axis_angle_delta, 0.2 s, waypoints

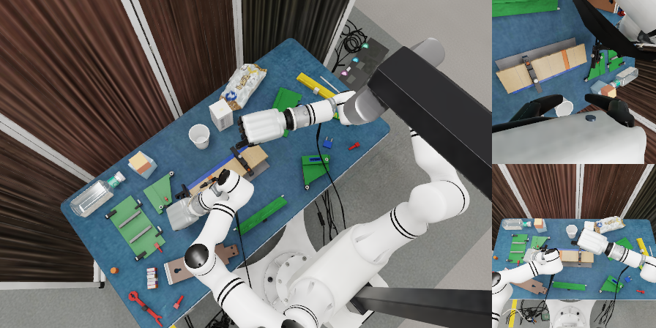R 423 -22 312, 13 47 -87, 21 84 49, 28, tips -10 75 129, -8 126 135, -15 88 81, -33 87 76, -52 92 73. L 450 198 90, 24 -39 -89, 26 91 -33, 24, tips -7 75 137, -5 123 144, 6 89 89, 23 90 84, 42 97 82. Camera 139 207 1201, 26 -21 -94, -64 -77 0

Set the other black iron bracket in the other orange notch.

right position: 0.2 0.5 -0.5; rotation: 0.23 -0.94 0.27 0.3; gripper: 3.5; thumb: 0.0 0.0 0.0; index: 0.0 0.0 0.0
left position: 0.9 -2.6 1.9; rotation: -0.96 0.17 0.24 6.1; gripper: 0.0
